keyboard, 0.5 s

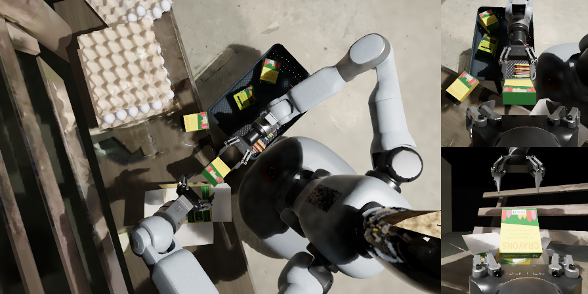R 11 1089 -8, -72 -6 -69, -69 0 72, 66. L -52 978 -70, 39 84 37, 69 -1 -72, 86. Camera 1242, 0 100 5, 100 0 0

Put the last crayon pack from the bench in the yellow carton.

R> x16 L> d12 f32 w13 j1
